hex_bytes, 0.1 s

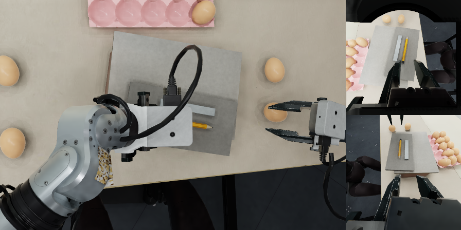R 354 561 -3, -75 65 11, 16 2 99, 33. L 154 553 -13, 69 72 1, 1 -1 -100, 29. Camera 699, 30 95 1, 95 -30 0

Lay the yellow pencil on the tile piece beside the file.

8008008008008008009457F57FB7E380B8037F6A11
